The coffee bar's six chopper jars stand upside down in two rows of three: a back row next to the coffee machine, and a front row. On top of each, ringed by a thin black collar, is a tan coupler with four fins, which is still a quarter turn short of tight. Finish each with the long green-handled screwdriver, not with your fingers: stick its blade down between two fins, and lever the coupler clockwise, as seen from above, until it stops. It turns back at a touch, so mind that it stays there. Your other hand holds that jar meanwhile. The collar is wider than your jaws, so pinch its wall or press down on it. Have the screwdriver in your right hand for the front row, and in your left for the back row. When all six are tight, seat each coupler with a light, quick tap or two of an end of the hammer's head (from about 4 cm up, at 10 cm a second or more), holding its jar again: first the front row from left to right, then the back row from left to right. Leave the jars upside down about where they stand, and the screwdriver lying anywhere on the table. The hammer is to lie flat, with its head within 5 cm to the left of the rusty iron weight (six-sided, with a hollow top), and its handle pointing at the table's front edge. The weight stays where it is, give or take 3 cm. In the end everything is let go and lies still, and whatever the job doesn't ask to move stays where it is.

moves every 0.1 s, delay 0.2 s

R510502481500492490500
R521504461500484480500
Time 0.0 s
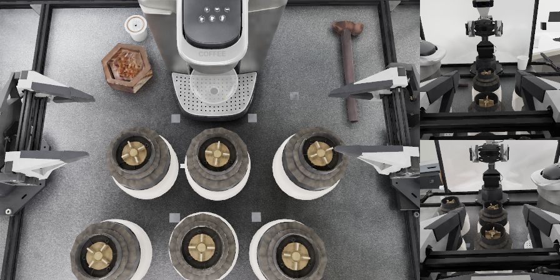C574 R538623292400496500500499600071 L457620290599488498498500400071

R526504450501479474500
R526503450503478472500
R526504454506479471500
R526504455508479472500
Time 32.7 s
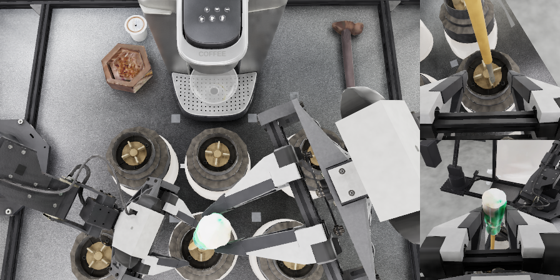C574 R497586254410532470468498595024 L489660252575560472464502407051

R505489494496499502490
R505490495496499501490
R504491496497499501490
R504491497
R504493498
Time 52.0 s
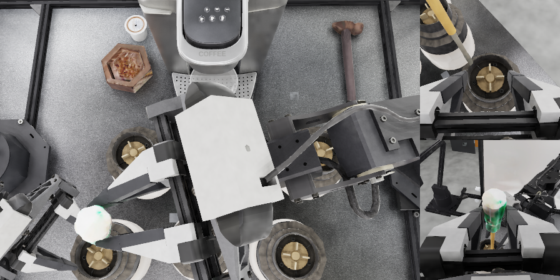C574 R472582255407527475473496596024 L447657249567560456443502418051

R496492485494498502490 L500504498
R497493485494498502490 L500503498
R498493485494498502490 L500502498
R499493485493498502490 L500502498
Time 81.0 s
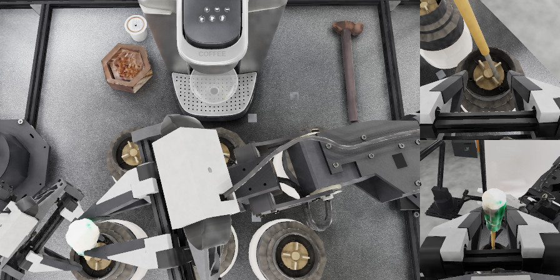C574 R467593253406523474474500596024 L447664249568558454443502418050

R498499506 L496508502
R498501508500502500490 L497507502
R500501508 L497507502
R501501508 L497507502
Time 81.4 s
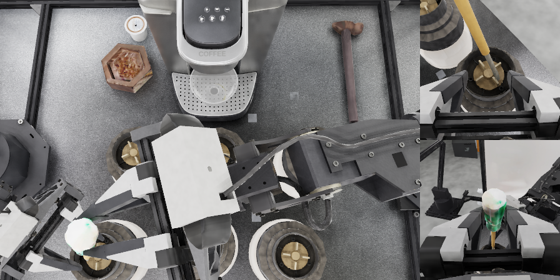C574 R467592254406523474474500597024 L447664249568558454443502418050

R502500508 L497507502
R504500507 L497507502
R505500508500502500490 L497507502
R506500509 L497507502
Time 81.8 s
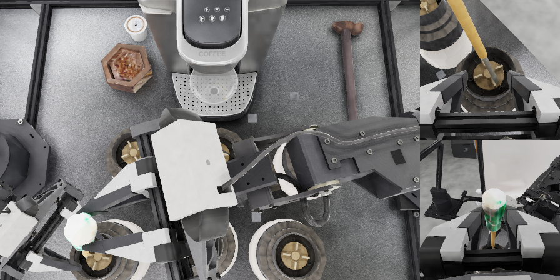C574 R466593255406523475475501597024 L447664249568558454443502418050

R506498508 L496508503
R505497507 L497507502
R504498506 L497507502
R503498506 L497507502
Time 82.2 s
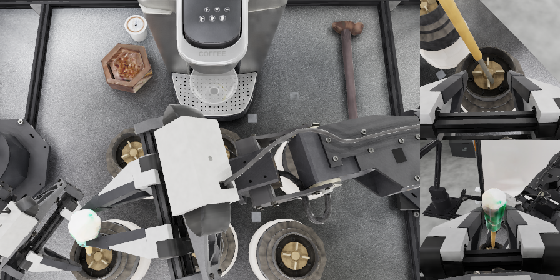C574 R467593256406523476475501597024 L447664249568558454443502418050

R503498506 L497507502
R503498506 L497507502
R503499505 L497507502
R502500504 L497507502
R500501503 L497507502
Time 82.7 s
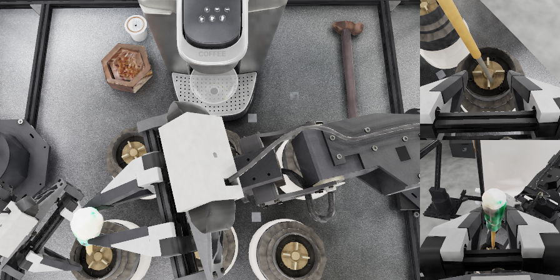C574 R468593256406523476476501597024 L447664249568558454443502418050

R499501503 L497507502
R499500502 L497507502
R499500502 L497507502
R499501502 L497507502
L497507502
L497507502
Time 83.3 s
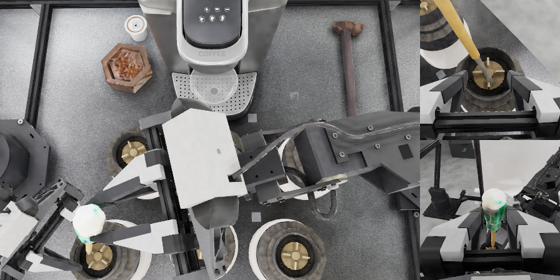C574 R468592257406523476476501597024 L447664249568558454443502418050

L497507502
L497507502
R501495501 L497504502
R503489501 L498502501
R505482501 L494491504
R506477501 L491480506
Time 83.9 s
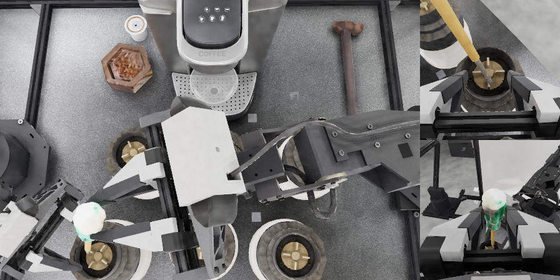C574 R468592257406524477476501597024 L447664249567558455443502418050

R507471503500500500490 L483466508499502499512
R509466502499500498490 L478456507497503496512
R504471506500501494490 L485448512496499494507
R498480510501502490490 L494442516496496493500
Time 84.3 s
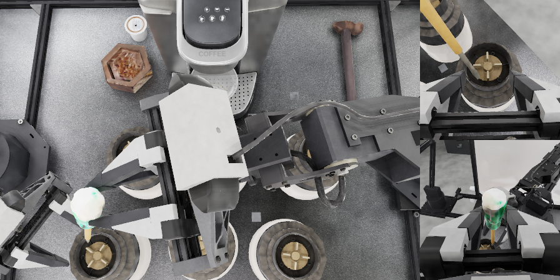C574 R470586261406527479478499598024 L441656252566560454442502419061

R491491513501503487490 L508439521496491494500
R488498514501504486490 L518438523496487494500
R488499515501504486490 L523438524496486494500
R488501515501503486490 L524438523497487494500
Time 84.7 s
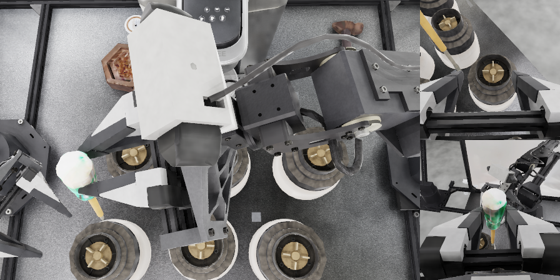C574 R468580268409539485483499599024 L442638258573554458449502414062

R492501506499502491490 L525440523498486495500
R496503498499500496490 L524441523498487495500
R499501490 L524441523498488495500
R500501487 L525441525498487495500
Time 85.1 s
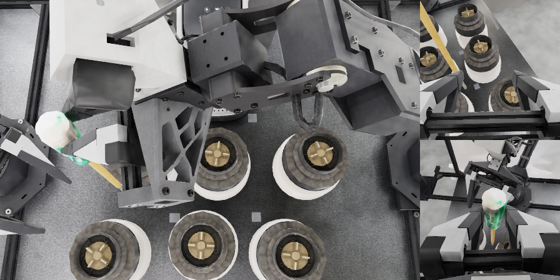C574 R465579275414550490488499599024 L450618265582548468462502407062

R499501487 L521442521498489495500
R500501487 L517444517498492496500
R500501488 L511447511499495496500
R500501490 L506450507499497496500
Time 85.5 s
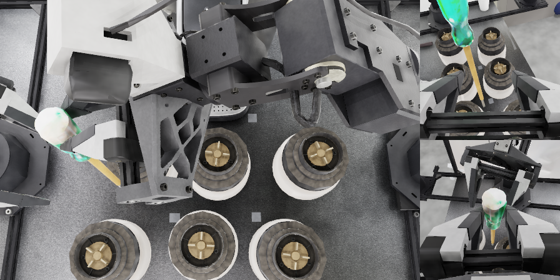C574 R465579275414550490488499599024 L457599272587544478474502403062

R499502495 L502467502499499497500
R499502499 L500482502
L500492502
L500494502
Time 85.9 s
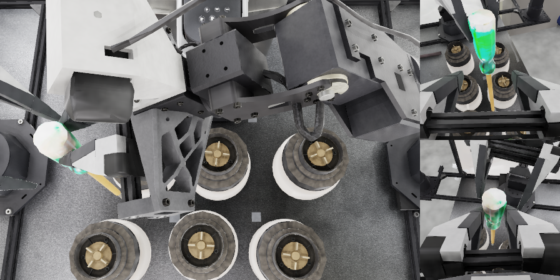C574 R465579272414550488486500599024 L459588273588542479476501403062

L500494502
L500494502
L500496502
L500498501
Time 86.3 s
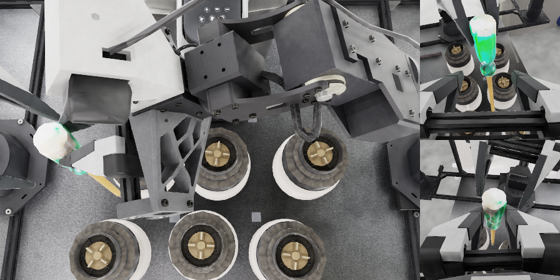C574 R465580272414550488486500599024 L459587274589541479477501403062

hold
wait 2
L506507498
L510512496
L510514496
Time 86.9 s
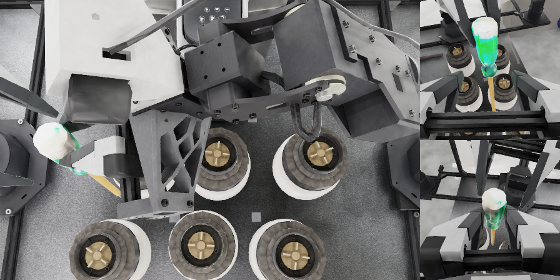C574 R465580272414550488486500599024 L459587274589541480477502403062

L511514495
L512513495
L512511495
L507509496
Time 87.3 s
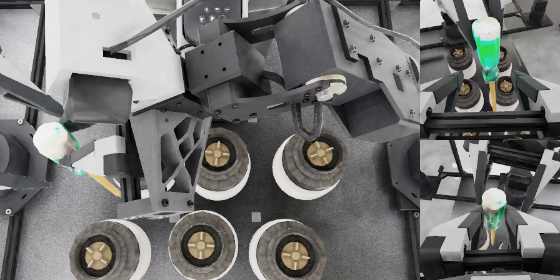C574 R465579272414550488486500599024 L463589273590540480478502403062

L506508496
L506508496
L507509496
L507508496
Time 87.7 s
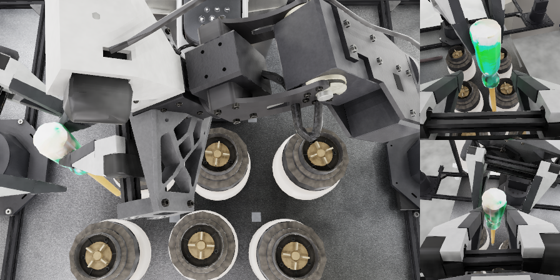C574 R465579272414550488486500599024 L466591273590540480478502403062

L507508496
L504506496
L501505497
L499504498500501501460
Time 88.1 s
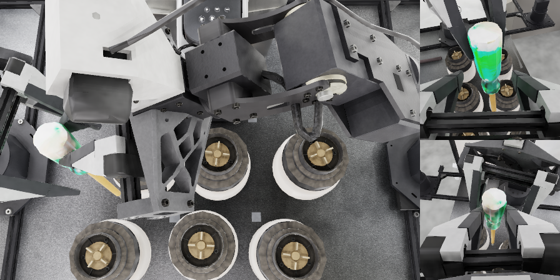C574 R465579272414550488486500599024 L468592272589540480478502403062

L499505498500501501460
L499504498500501501460
L499504498500501501471
L499503499500501501478
